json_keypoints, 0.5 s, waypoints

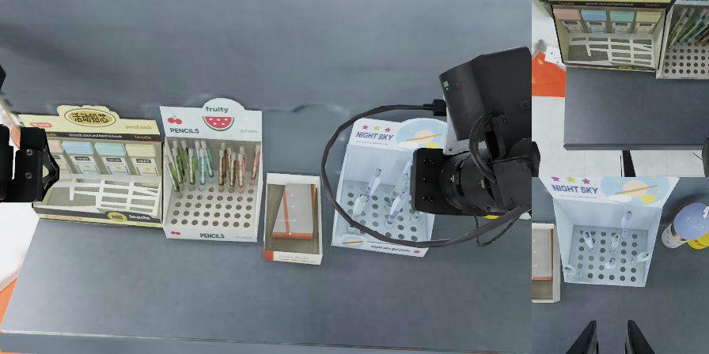R 307 -189 247, 52 -3 -86, -7 -100 0, 20. L 276 287 324, 49 -2 -87, -1 -100 1, 98. Camera 10 16 706, 56 0 -83, 0 -100 0
{"right": {"points": [244.8, -185.0, 350.1, 308.1, -168.6, 247.5, 305.4, -208.5, 247.3]}, "left": {"points": [217.4, 289.0, 429.0, 275.3, 228.0, 324.9, 276.4, 346.1, 323.4]}}

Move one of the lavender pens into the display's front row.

{"right": {"points": [256.7, -143.6, 306.1, 323.6, -134.8, 204.9, 317.1, -173.9, 205.0]}}
